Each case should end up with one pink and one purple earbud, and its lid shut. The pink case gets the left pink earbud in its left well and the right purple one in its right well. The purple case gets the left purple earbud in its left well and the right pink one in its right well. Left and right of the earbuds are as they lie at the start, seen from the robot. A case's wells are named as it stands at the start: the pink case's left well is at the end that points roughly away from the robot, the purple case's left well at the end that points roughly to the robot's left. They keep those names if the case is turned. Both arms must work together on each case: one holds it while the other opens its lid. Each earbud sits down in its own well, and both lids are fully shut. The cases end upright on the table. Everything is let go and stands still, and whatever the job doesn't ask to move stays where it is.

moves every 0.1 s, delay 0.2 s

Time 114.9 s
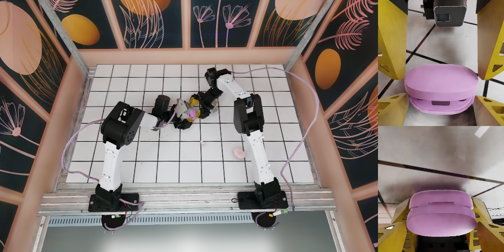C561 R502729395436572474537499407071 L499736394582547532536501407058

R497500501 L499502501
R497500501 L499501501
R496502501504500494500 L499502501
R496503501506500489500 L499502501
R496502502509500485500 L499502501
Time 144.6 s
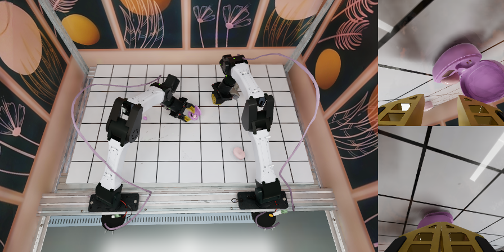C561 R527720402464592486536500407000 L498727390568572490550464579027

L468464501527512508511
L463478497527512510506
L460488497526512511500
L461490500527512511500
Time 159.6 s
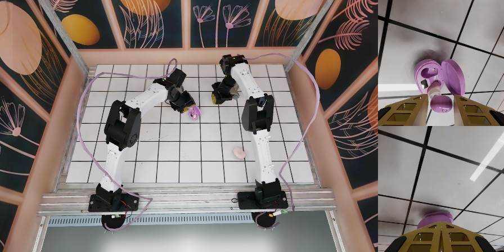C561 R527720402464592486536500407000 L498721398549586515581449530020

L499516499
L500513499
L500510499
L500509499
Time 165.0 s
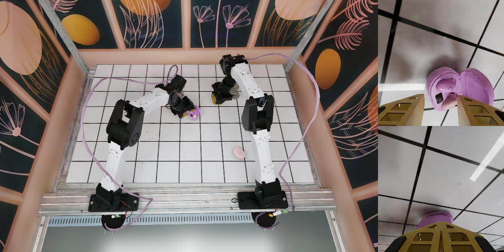C561 R527720402464592486536500407000 L496730395546588512582453532027

L496460503504501497500
L496470501503501498500
L497472501503501497500
L498471503504500497500
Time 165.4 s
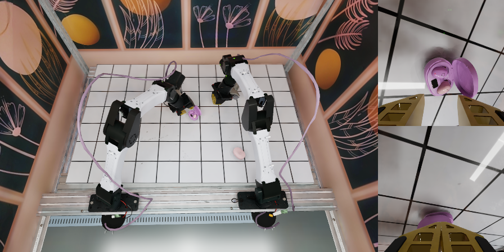C561 R527720402464592486536500407000 L496724395546588513582452531027

L499473503504500497500
L501477503503500497500
L501488501
hold
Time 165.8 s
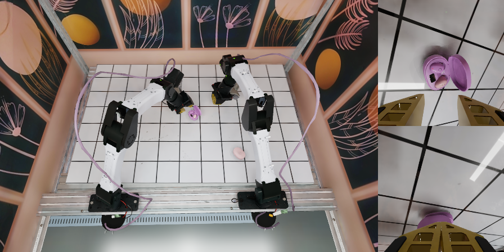C561 R527720402464592486536500407000 L495717396548586516581450530027

L500506498
L500507498
L500506499
L500506499
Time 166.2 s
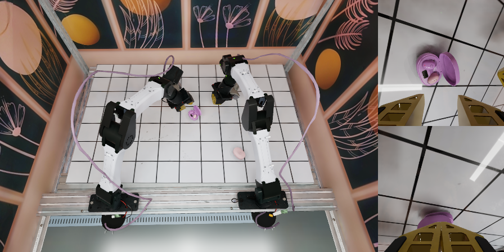C561 R527720402464592486536500407000 L495715396549586516581449529027

L500506499
L500506499
L500506500
L500506500
L499506500
R486505501500504500500 L491497499
R472511502500508500500 L482487499
R467513504501510500500 L478483498
R461511506502510500500 L471473496
R462508509504511501500 L469463495
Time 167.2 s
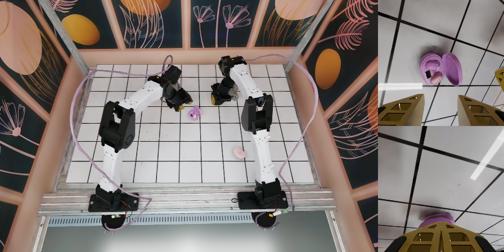C561 R524723401465592485531496405000 L491716397548587514581450531027

R473505511504510501500 L476462494503502499500
R482505508503507501500 L475465495503503499500
R488501506503505501500 L474472496503503499500
R489501503503504501500 L481479496502503499500
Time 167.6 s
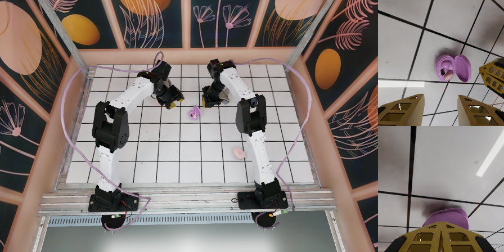C561 R515725402464593488525497403000 L482710397548587515581450532027

R488500501502503501500 L489481497502502499500
R485495501504502501500 L498483495503502499500
R484490503505501502500 L503483494503502499500
R485490501505501501500 L503483495503502499500
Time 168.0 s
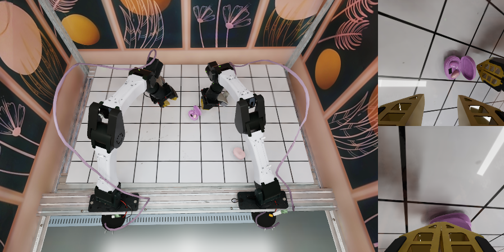C561 R513728400465593487523495403000 L477709397548587514581451532027

R485489501505501501500 L503484495503502499500
R485488500505501501500 L502486497502501499500
R485486500506501502500 L501491498
R485485500506502502500 L501497499
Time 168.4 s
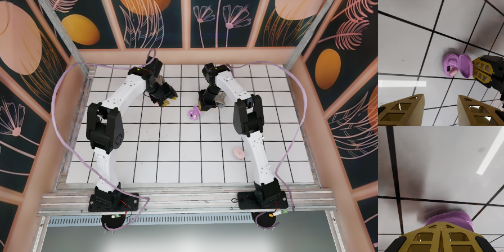C561 R510730399465593486523494403000 L477705397548586515581449531027

R485483501507502502500
R483480503508502502500
R483479503508501503500
R484481503507501502500
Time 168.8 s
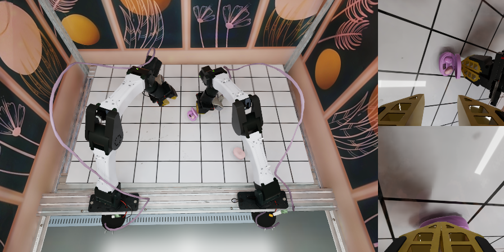C561 R507731396465593485523493403000 L476704396548586515581449531027

R485483502507501502500 L501499502
R485485502507502502500
R485487502507502502500
R486488503507502502500
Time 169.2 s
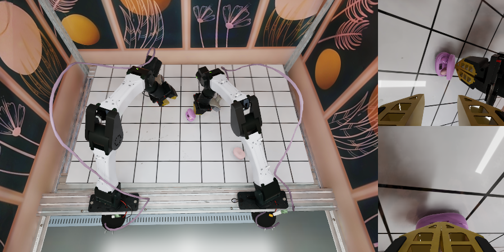C561 R504731395465593485523493403000 L477704396549586515581449530027

R486488504507501502500 L500502500
R489489506508501502500 L500502500
R490490507508501503500 L500502500
R492489507507502502500
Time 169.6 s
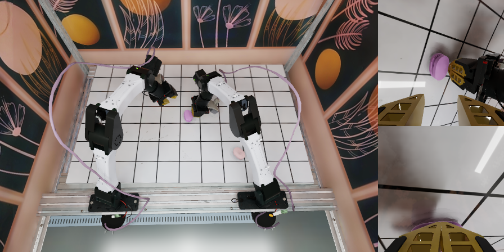C561 R502734393465593485523493403000 L477704397549586516581449530027

R492485509508502502500
R492481510508501503500
R492481509508501502500
R493481508507501502500
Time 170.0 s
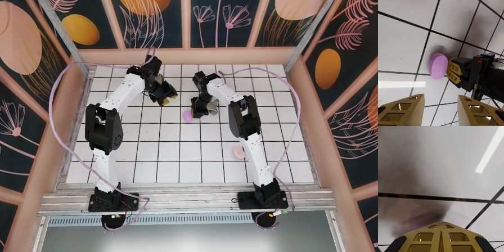C561 R502735393465593485523493403000 L477704397549586516581449530027

R493481508507501502500
R494483507506501502500
R496488505505500501500
R500490503
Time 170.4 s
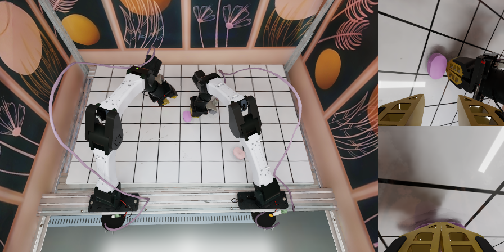C561 R500732394463592489522497403000 L477704397549586516581449530027

R502490501
R505487501499500499540
R507483501499500499540
R509482500499500499540
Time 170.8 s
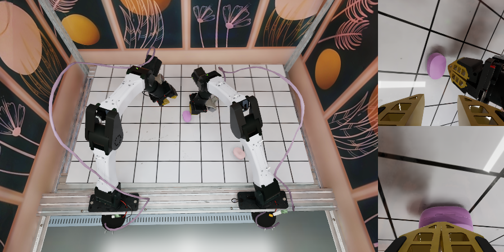C561 R499729395463592492522501403017 L477704397549586516581449530027

R512485497497500499540
R513487497497500498531
R512487498497500499511
R513486499
